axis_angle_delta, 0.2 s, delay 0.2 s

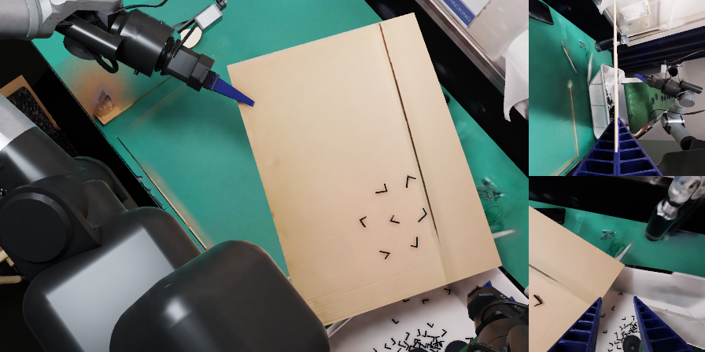R 420 -271 275, 56 15 -82, 26 -97 0, 42. L 293 237 321, 47 -85 -25, -10 -33 94, 3. Camera 142 7 1149, 11 13 -98, 78 -63 0

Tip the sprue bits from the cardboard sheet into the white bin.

right position: 0.0 0.0 0.0; rotation: -0.25 -0.28 -0.93 0.1; gripper: 4.2
left position: -0.3 -0.9 1.1; rotation: -0.47 -0.61 -0.64 1.5; gripper: 0.0
